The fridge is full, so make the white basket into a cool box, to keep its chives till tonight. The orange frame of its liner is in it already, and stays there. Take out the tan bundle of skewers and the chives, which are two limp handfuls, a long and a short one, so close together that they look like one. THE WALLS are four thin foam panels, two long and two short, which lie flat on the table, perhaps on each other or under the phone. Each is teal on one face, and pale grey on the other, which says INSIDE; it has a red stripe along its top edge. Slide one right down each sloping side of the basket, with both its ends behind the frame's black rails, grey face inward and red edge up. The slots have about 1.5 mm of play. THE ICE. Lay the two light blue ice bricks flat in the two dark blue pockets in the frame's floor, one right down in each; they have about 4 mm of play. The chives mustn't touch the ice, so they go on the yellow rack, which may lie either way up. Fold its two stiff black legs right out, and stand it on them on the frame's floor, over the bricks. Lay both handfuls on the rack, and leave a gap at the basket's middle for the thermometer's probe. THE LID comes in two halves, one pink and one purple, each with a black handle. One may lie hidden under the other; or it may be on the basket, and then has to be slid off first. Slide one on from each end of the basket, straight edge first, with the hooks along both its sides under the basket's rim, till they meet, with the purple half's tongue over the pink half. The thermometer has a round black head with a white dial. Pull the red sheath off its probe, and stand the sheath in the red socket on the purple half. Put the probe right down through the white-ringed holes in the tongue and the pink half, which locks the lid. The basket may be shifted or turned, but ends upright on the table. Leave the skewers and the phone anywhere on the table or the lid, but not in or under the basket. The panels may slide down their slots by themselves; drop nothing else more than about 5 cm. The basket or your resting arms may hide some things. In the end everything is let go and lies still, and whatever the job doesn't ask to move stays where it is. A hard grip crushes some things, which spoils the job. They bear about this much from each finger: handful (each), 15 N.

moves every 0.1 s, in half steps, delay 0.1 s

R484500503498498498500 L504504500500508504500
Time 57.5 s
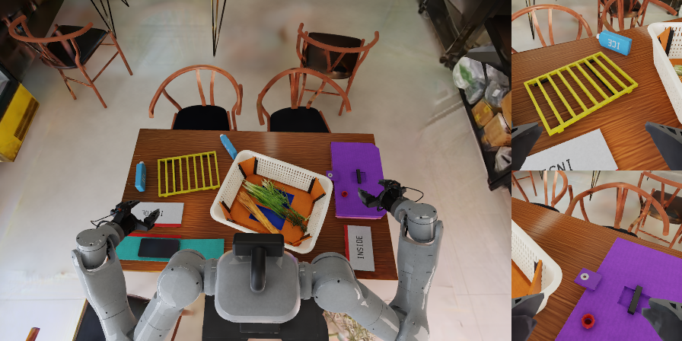C563 R600760370471558576593497538079e603753251 L398761351533559574591501460079e406755237

R468502506496496496500 L508510497503514508500
R429502515490490493500 L516524493503530516500
R399506519483486489500e542456537 L523534490503544522500
R373508520481482487494e565394540 L527542490502550526500
R369524515477482485494 L529544490504556528500e460452507
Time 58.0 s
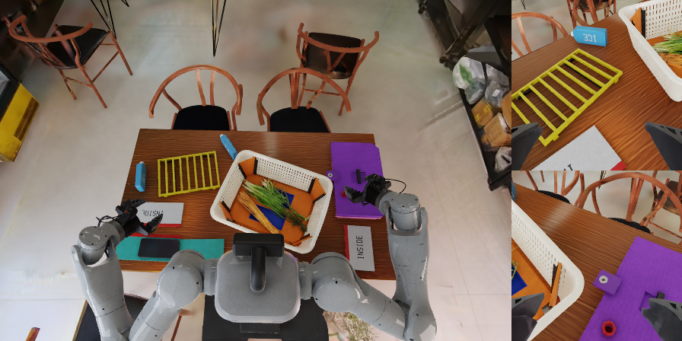C563 R584760373469565570590497543078e608747258 L402766350543561566576515437079e403751238

R366540507471482484494 L529544488504558528500e457446511
R366542501471484484500e540378620 L529548486502556528500
R370546498471486484500 L529546486502556530500
R371548494471486484500 L531544488504556530500
R377554490473486482495 L531544488504558530500e460450531
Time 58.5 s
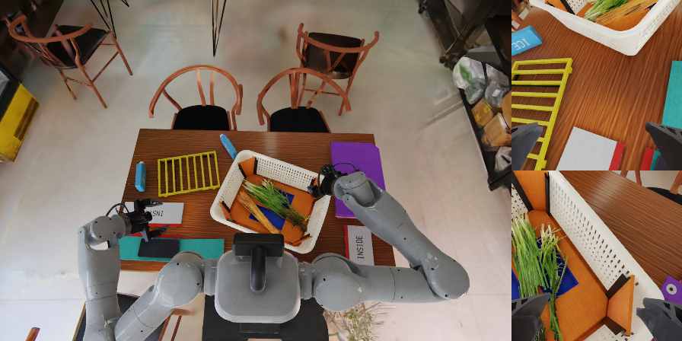C563 R550768375470582549585499553071e617715284 L410777347554572543527534410079e393742243

R379558486473488482495 L531544488504558528500e458444533
R382564478471490480495 L529546486504558530500
R384564475471490478500e370414653 L531544486504558530500
R386564469471490478500e349436638 L535540488504558530500
R394566467472490476500 L535540488504560528500
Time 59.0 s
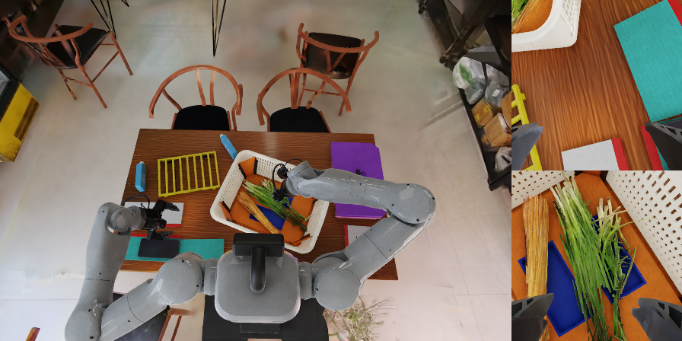C563 R519783370481596523581502559065e596691324 L417788344548586519468538413079e384733253

R401564462472490476493 L535542488504560528500
R407560460475490478493 L533542488506558530500
R434542470483492483495 L535540488506560528500
R457528481489496489500 L537540486504560528500
R482512493496498496500 L535542486504558528500
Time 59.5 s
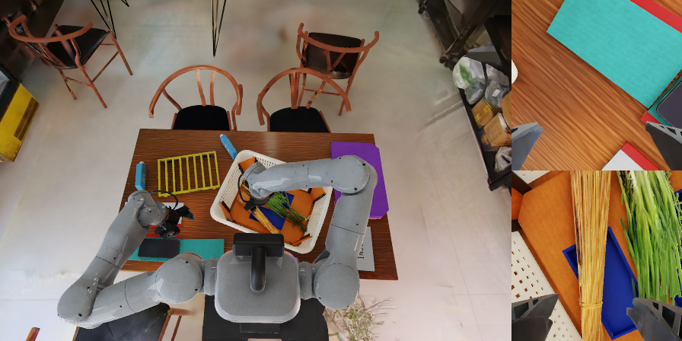C563 R498796362499600501577500564057e563689343 L424799342527596503419525446079e378728267

R494504496 L537542486504560528500
Re492492499 L533540484502556528500
Re490492499 L531536484502552526500
L523526488501536516500
L517516489501522508500
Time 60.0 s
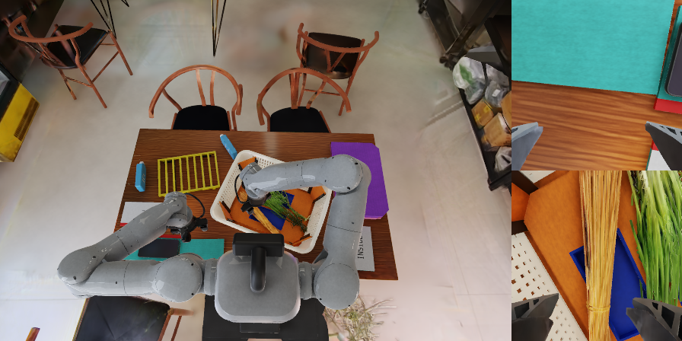C563 R497797361499600500577501564057e559688344 L431808340503600500400503492079e376721285

L506508494500510504500
L504504494
hold
hold
hold
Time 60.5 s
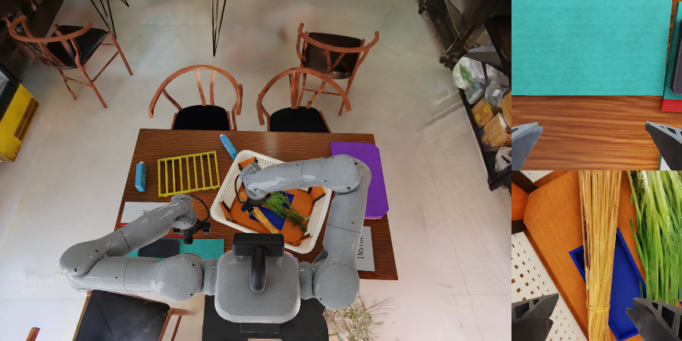C563 R497797361499600500577501564057e559689344 L433810339500600500400500499079e376720289

R502514500
R504528500
R508562493
R509588491
R509584487e475542518
R505570490e469528512
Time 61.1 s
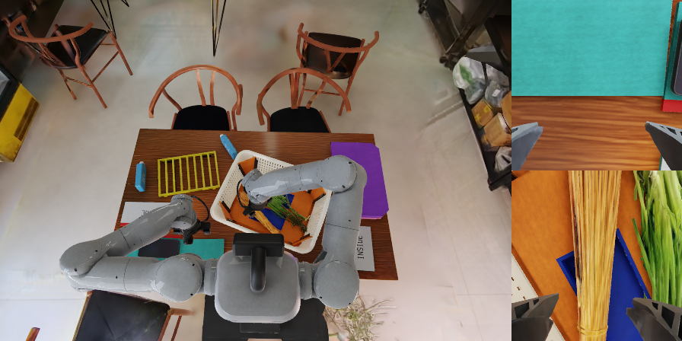C563 R498810361499600501576500564057e558695347 L433810339500600500400500499079e376720289

R504550500
R504540498
R500520498500502498463
R500508498500502498463e486496501
R500502498500500500477e490492499
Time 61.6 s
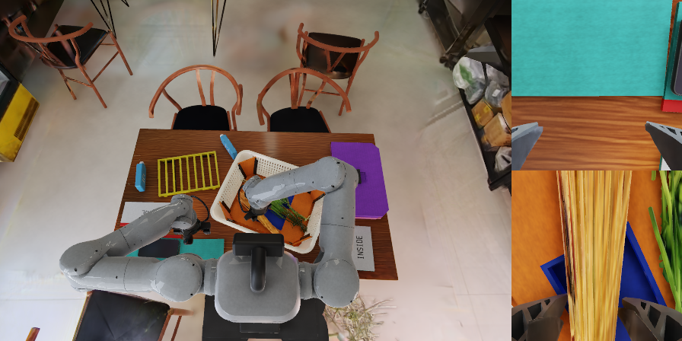C563 R498819360500600500577500564036e554700349 L433810339500600500400500499079e376720289

R502500502500500500491
R502500502500500500491
R502500502500500500491
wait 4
R500484500
R500468500
R498428500
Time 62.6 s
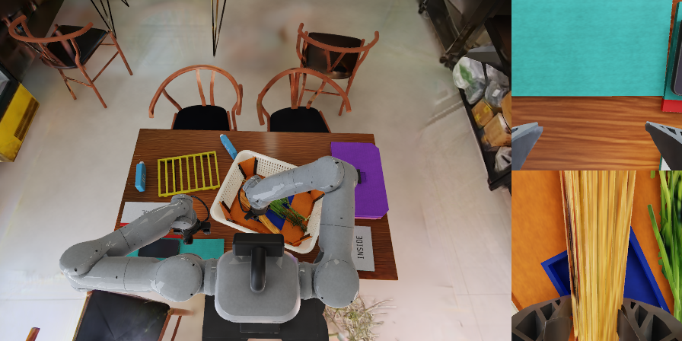C563 R499818360500600500577500564030e553697348 L433810339500600500400500499079e376720289

R496398502e512424471
R495374510e517410459
R499364510
R524374533512504501490
R548388553518508503490
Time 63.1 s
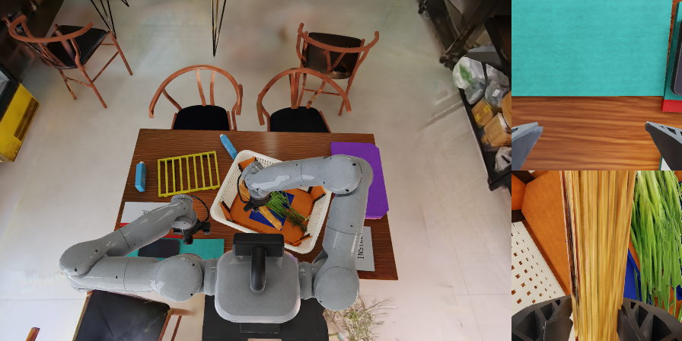C563 R500791361500600500577500564030e559680339 L433810339500600500400500499079e376720289

R566400560520510503490
R574408565522512503490
R580410565522512503490e560458432
R580412563522512505490e554464430
R588412558524512502490
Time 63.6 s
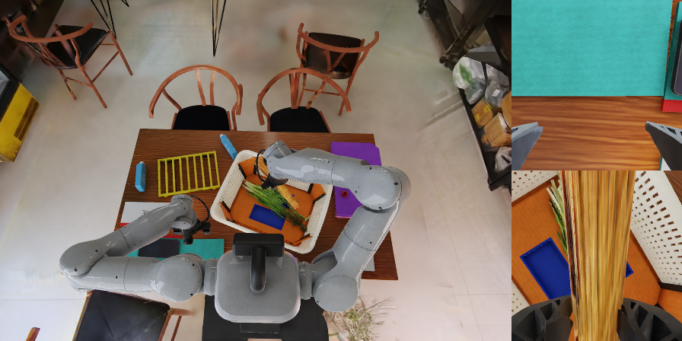C563 R518767376499598518583491556030e575669324 L433810339500600500400500499079e376720289

R592412552522512503490
R593414546520510503490
R595416544520510503490e552496433
R597418538520512503490e546498431
R603416535522512501490
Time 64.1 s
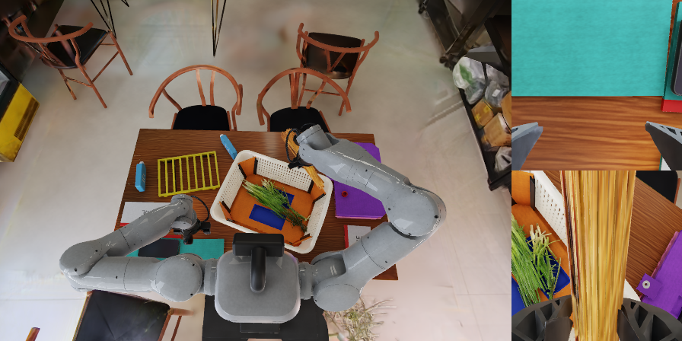C563 R543746389501593536587482546030e590667308 L433810339500600500400500499079e376720289

R606422527520510503490
R607426517518510505490e527498424
R615428511520510503490
R621428508520512499490
R620440498518510501490e517508429
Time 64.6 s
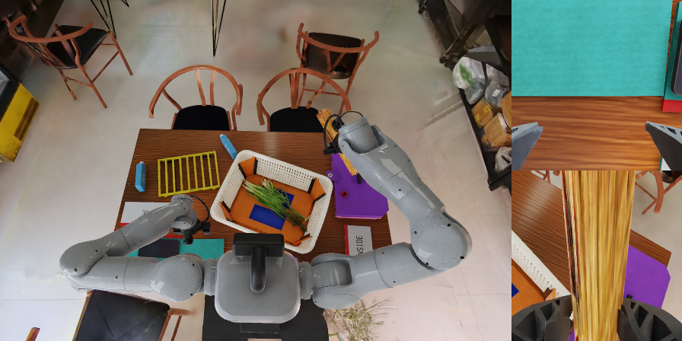C563 R571728394504586551591476535030e600669290 L433810339500600500400500499079e376720289

R624444492518510501490
R627458484516510503490
R625470480516508503490e530540440
R624494472514508503490e522538438
R624510468512506503490
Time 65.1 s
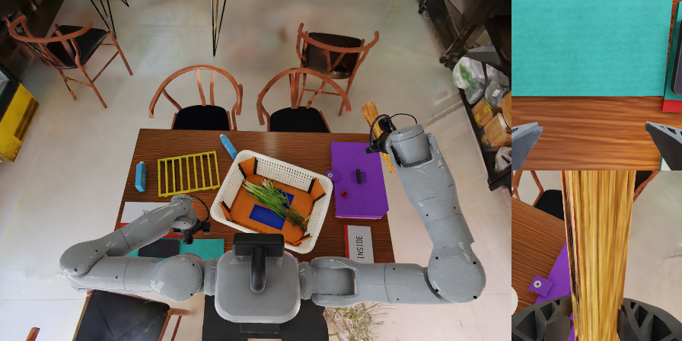C563 R604719391508579561593471525030e607677275 L433810339500600500400500499079e376720289

R606548471508502505490
R591574474506498506490
R547606489499490508490e509520491
R516620503496488506490e513520515
R479630517492482505490
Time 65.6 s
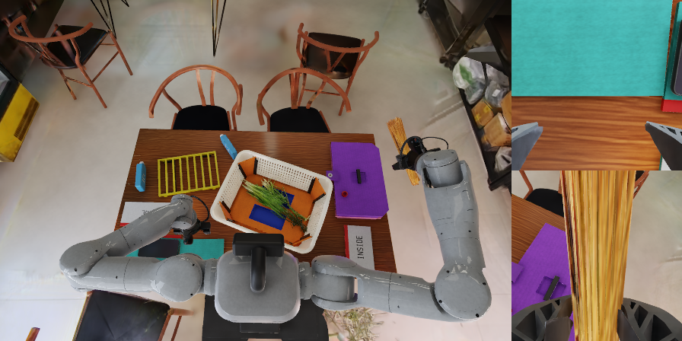C563 R625736386503575566593473527030e611686268 L433810339500600500400500499079e376720289

R452626529490478505490
R430612541490474503490
R419600545492472503490
R413586544492472503490
R442554528494482502490
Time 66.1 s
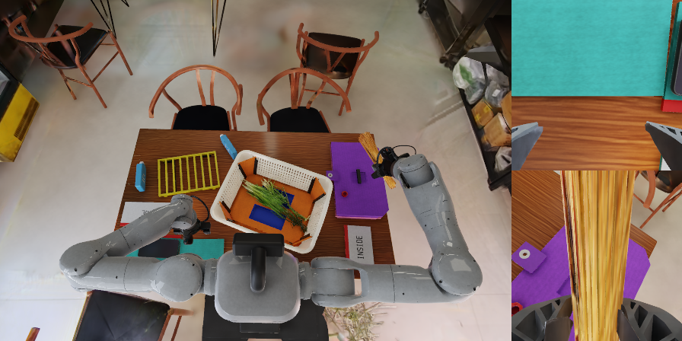C563 R611765395489580559585477548030e617699280 L433810339500600500400500499079e376720289

R444552528496484500490
R457540521496486498490
R433556524492478497490
R411562542494470494490
R391572545489464489490
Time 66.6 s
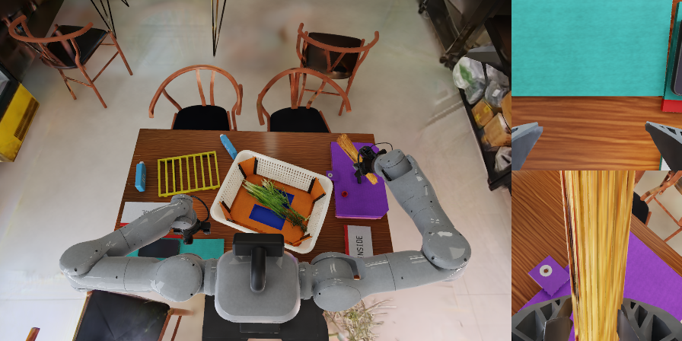C563 R596776404479582554575478562030e614698295 L433810339500600500400500499079e376720289

R393574543489464487490
R387566547493460484490e437500614
R387562547493458482490e431512611
R383558552495456478490
R385556558496454474490
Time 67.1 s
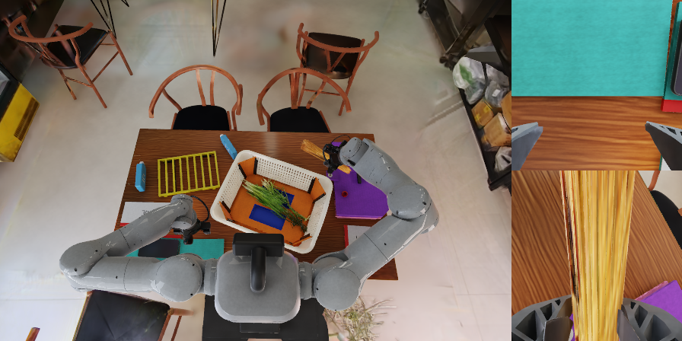C563 R569792416475588541546474585030e598694324 L433810339500600500400500499079e376720289

R388556565498452468490
R397556575502452462490
R405560580503454460490
R415564584505458460490
R447580550502476474490
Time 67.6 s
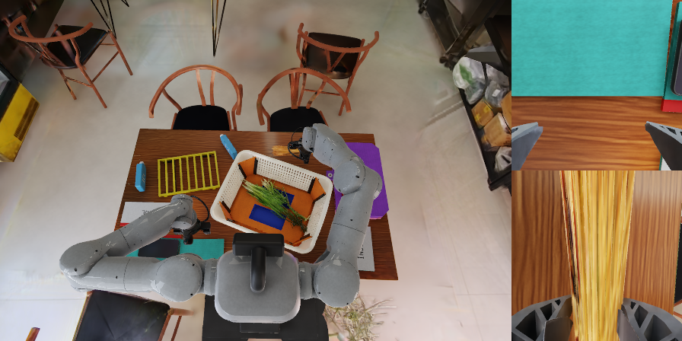C563 R545805436490594534497466594030e568704346 L433810339500600500400500499079e376720289

R473594516499492490490
R498576500
R496550496
R504518504502496496518
R510504503502496494518
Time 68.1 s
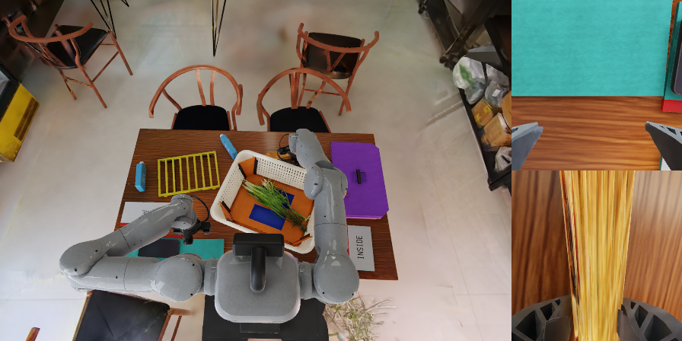C563 R539821440494594533489466593032e550719351 L433810339500600500400500499079e376720289

R502500502500500498512
R494500498
R494500498
R494500500
R496500500
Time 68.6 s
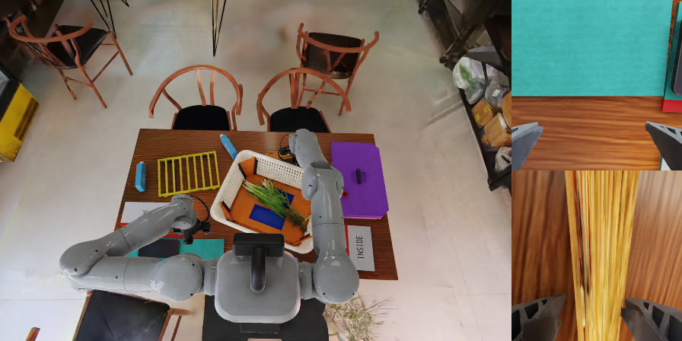C563 R540822440496594534487466593046e547719351 L433810339500600500400500499079e376720289

Re508500499
Re510500499
Re510500499
Re510500499
R500486494 L502510502
R499472490 L502520502
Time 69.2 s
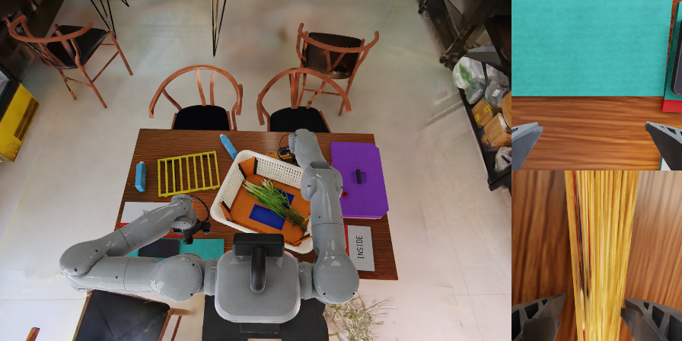C563 R540821440496594533487466593046e547717351 L433810339500600500400500499079e376720290

R498436476500504502500 L500544498
R496410462498508504500 L502562498
R485388449497514508500 L500554494
R474384440495520510500 L498538494e508484538
R465394424493524512500 L498526496e508482532
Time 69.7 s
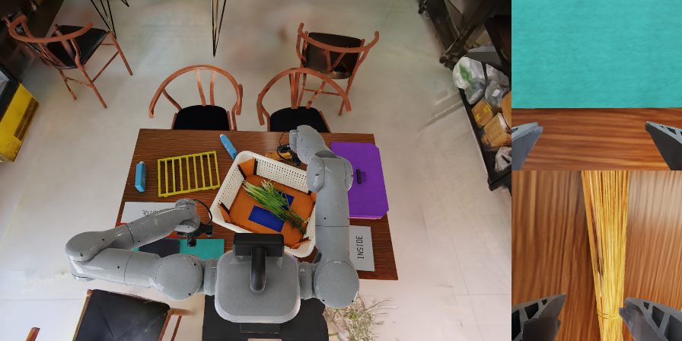C563 R538803430495595531496469595046e549695347 L434821339501600500400501499079e377719297

R463404416491528515500e533398446 L492520501
R460422404489530517506e540414443 L495512488498502502500
R451432397489532519506 L498504474494502502500
R451458387487534517506 L501500456490502501500
R450476385487536517500 L501500446488502499500
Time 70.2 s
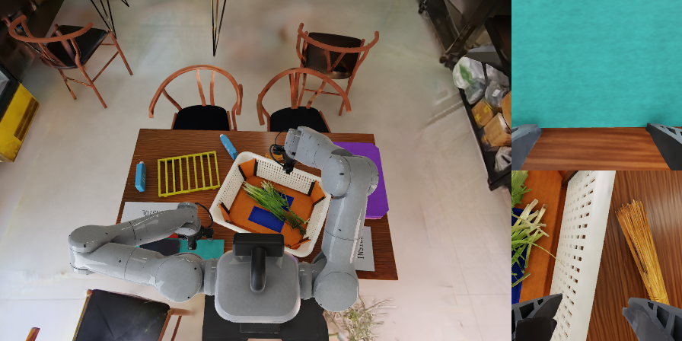C563 R528784405490597524528480594052e556672335 L434825336499600497400499501079e378717300

R452508383487534519505e550482471 L502500442486502499500
R452530385487532519500e553500487 L502500444484504499500e497498490
R457556397485528517500 L503500454488504501500e500498496
R464570414489522511500 L500498466492502501500
R478560439490516507500 L501498480
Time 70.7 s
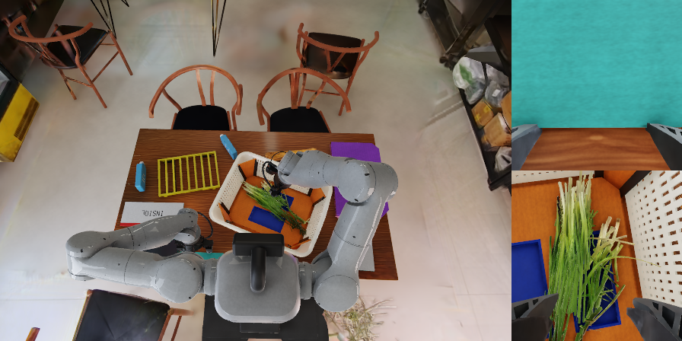C563 R516790380481596519557495582058e564668329 L434825323499599486400500504079e377718297

R487540457492508505500 L502500494
R493518482 Le501494508
R497508490e510508503
Re510506501
hold
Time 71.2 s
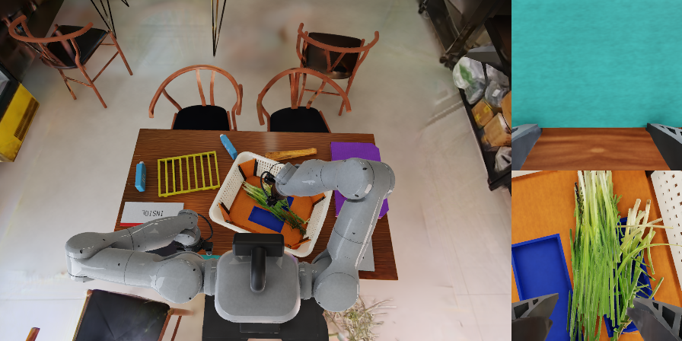C563 R514797373480597516562500579058e565672332 L434825321499599485400500504079e377718296

hold
hold
R500514496 L498486506
R501528492 L499470510
R503560484500504500500 L492444537500486500500
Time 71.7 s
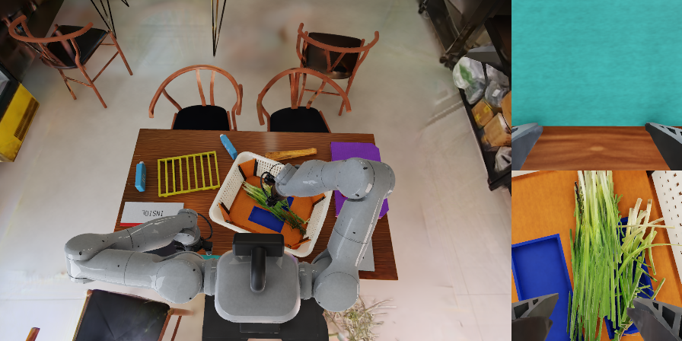C563 R514798372479596517562500579058e565674334 L434823321499599484400500504079e377718294

R507586480498508500500 L484422559502472500500e495518456
R503586478496504498500 L470416588506454498500
R497570492 L462418597504438496500
R494550500e498546524 L461422605504432494500
R496538502e503538518 L465426603501432492500
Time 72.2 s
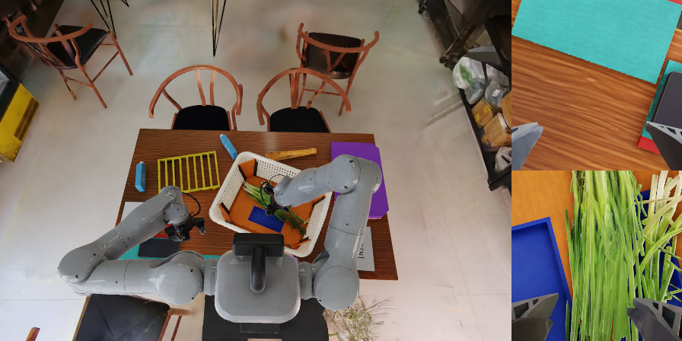C563 R514815370480596517564499577058e562684341 L429804337509598483406503465079e376721287

R496520500 L468430600499432490500
R498506500 L473430602497434488500
L479428604495436484500
L483428607495434482500
L485426609495436482500
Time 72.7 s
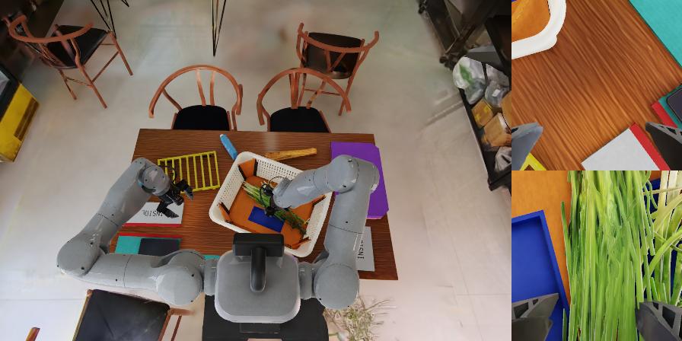C563 R513819370480597517564500577058e563688343 L424785361531595490445509417079e377715294

L485422609493436480500
L485426603493440480500e519448545
L482434595493446482500e519452541
L478458566495462490500
L485478543498476494500
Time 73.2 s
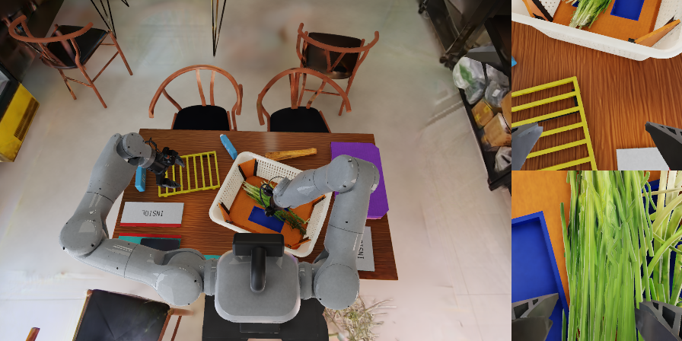C563 R513819370480597517564500577058e563688343 L422767386549587505495508400079e380704304

R500500500500502500495 L493492518500488496500
R500500500500502500495 L497496508
R500500500498500502494
R500502500498500500494
R502502502500502500494
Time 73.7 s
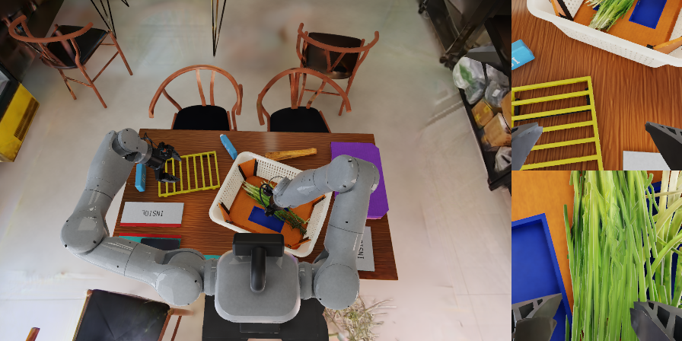C563 R513819370480597517564500577051e563688343 L421765390551586508503507400079e381704306

R502500498500500500494
R502500498500500500495
hold
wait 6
R500486500 L501506486496494496500
R500470500 L502512474493488490500
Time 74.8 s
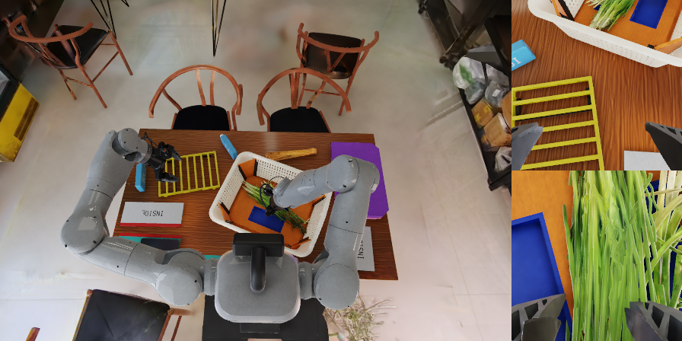C563 R513819370480597517565500576046e563687343 L421765390551586508504507400079e380705304

R498432504 L504524440485476479495
R496402504 L508532413480464469495
R493378508 L509534393475458462494
R493368510e540432433 L509530385475456460495
R509372517504502504500e553444428 L507524385477454459494
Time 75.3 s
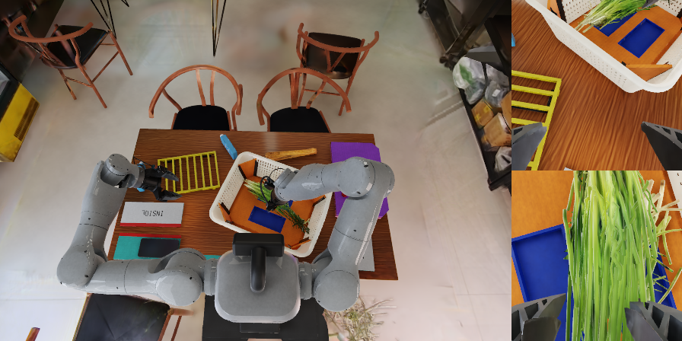C563 R514799369481597515565501576046e568675333 L421772370566574512534485407071e377723283

R525380522505508508500 L507520385477454457495
R566420536505518508500 L503520386475454460494e565554352
R601456546505524510500 L499524384473452462494e575518351
R619482546503528510500 L496530380471452462494
R619488546503530510500 L500532380473452460495
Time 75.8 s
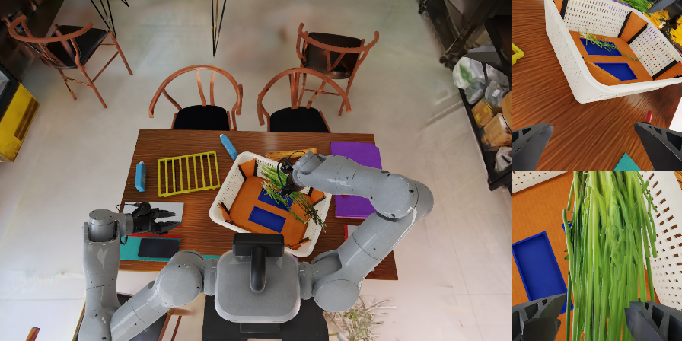C563 R530779375478596519574504568046e584669317 L421779341580551531557449435061e392743246

R619496544502530506500e570538461 L504536383473452460494e603466385
R621502546502528504500e560540468 L505540387471452460494e598444401
R617506545500528506500 L511552385469452462494
R619508544500530504500 L513558391471452460495
R621514546500530500500 L522570400473452460494
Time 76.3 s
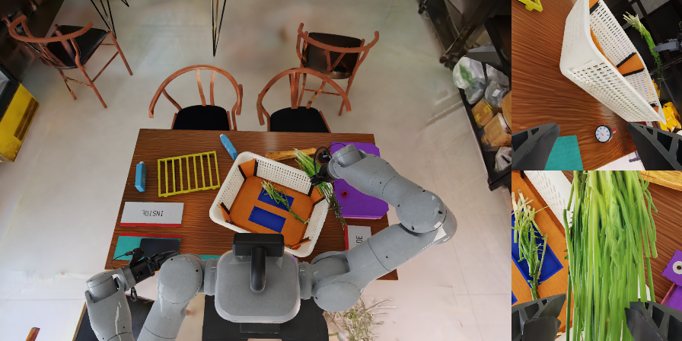C563 R560780386478595524588508547046e599677309 L422789312576532556552418476051e418738221

R623518544500530498500 L528580406473452460494
R621524540500528498500 L537592421476456463494e567498484
R621528540498528498500 L542602435478460467495e554510493
R621534540498528496500 L547600451482468471494
R621536540497528492500 L548596467484472475495
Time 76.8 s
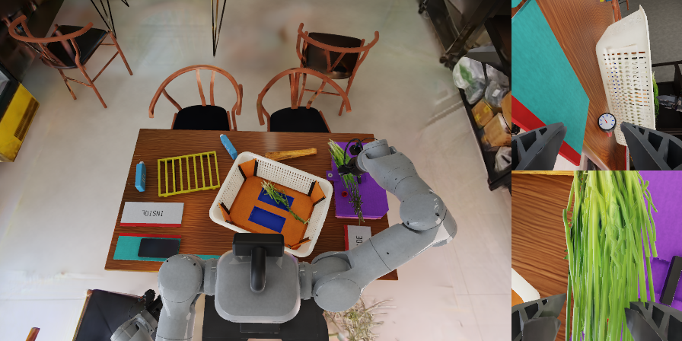C563 R591785396486595528597508523046e602684311 L430812292559525576526404512040e437737215

R617542537495528492500 L535568482491480485495
R613544539495526492500 L523542488495488490500
R605556537495524492500 L510518495498494496500
R598566534497522490500 L504506498e490494499
R559580518497512492500 Le484490497
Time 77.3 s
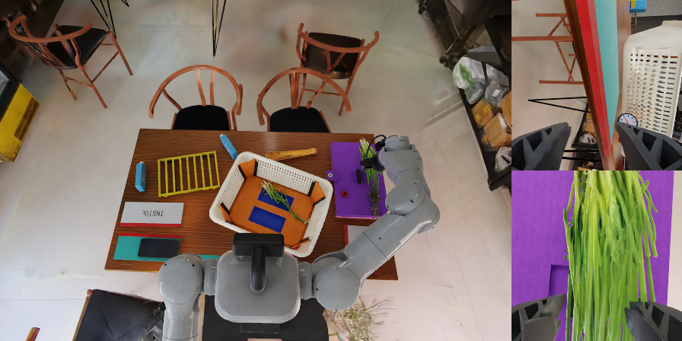C563 R620796405498596527600502499046e600695323 L437824288552524582513403520034e443743216

R523586509
R500566502
R498542502
R496516504500500500518
R496504504500500500518
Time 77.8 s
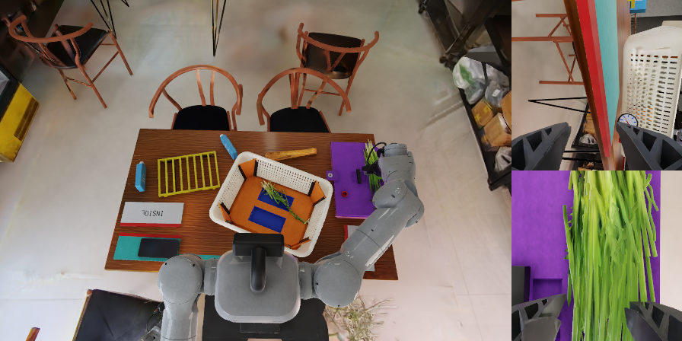C563 R626812406502597526600500495050e598707330 L437825288552525582513403521034e441742216

R496498506502500500510
R496498506
R494498506
R496496506
R498498504
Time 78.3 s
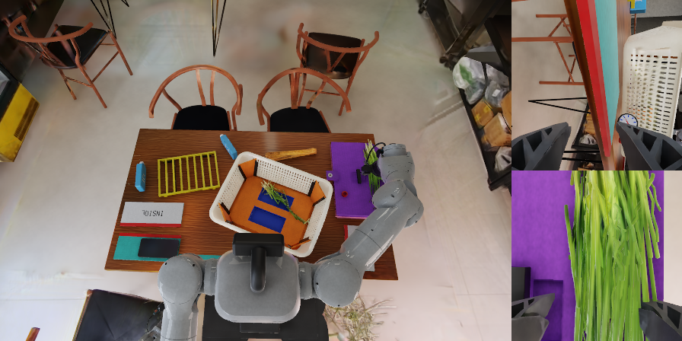C563 R625812407502597526600499495063e598707330 L437825288552524582513403521034e441742216

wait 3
R500486496
R499472492
R483444481500498502500
R464426472500494502500
R426426475502490504500
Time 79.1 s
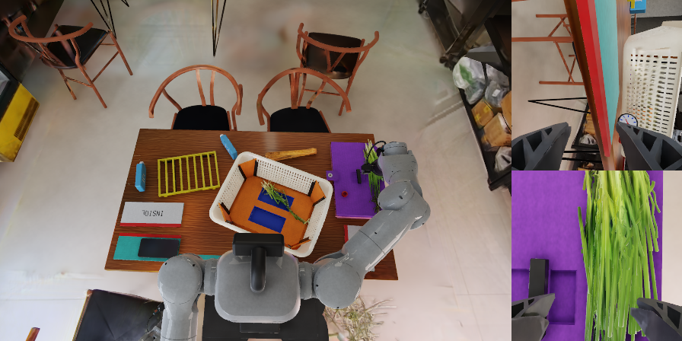C563 R622805404501597526600500497063e599701326 L437825288552524582513403520034e441742216

R400436474504486506500
R380450476505482508500
R381456482504482506500
R379464482502482504500
R375468482502482504500
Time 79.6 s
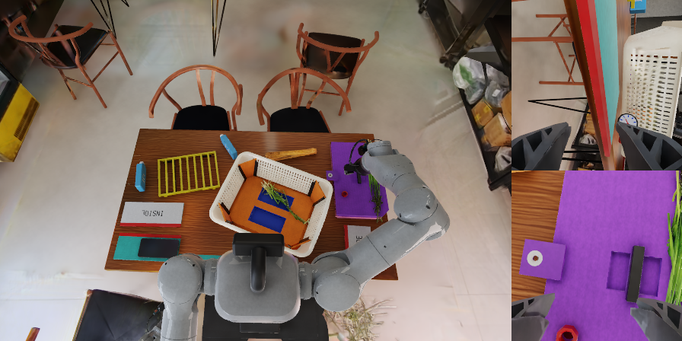C563 R596792399494596528599503510063e601687316 L437825288552524582513403520034e441742216

R374472478502480504500
R374476474502480502500
R376484472500480502500
R376488470500480500500e481486513
R377496464500480498500e477490518
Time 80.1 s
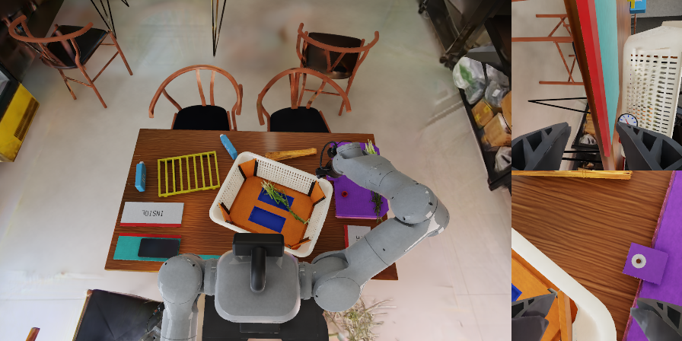C563 R565786393488595528597505525063e597680316 L437825288552524582513403520034e441742216

R373504458498476500500
R381518454498476498500
R385526451498476496500
R399544454495476492496
R412558466495476492500
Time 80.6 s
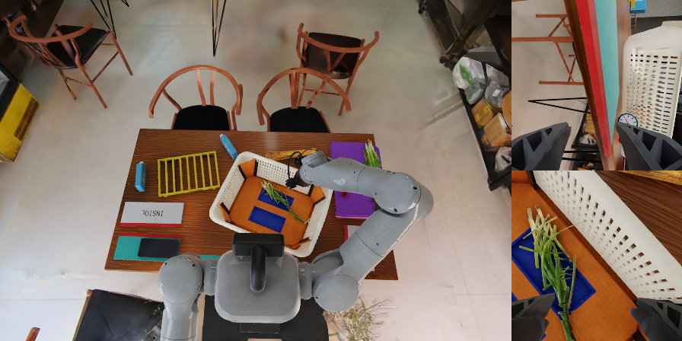C563 R535788384485595526590503543062e587677323 L437825288552524582513403520034e441742216

R442554476496484494500
R467540488498490496500
R488520497
R496508496
hold
